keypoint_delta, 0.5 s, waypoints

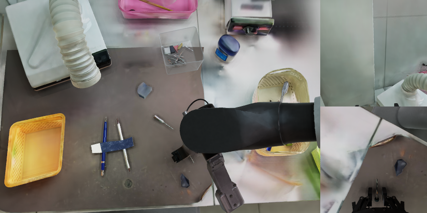R 115 843 122, 0 100 0, -87 0 -49, 20. L -366 617 291, 19 29 94, 98 0 -20, 71. Camera 856, 6 96 26, 100 -6 0

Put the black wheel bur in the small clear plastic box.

R500506500482501490516501509
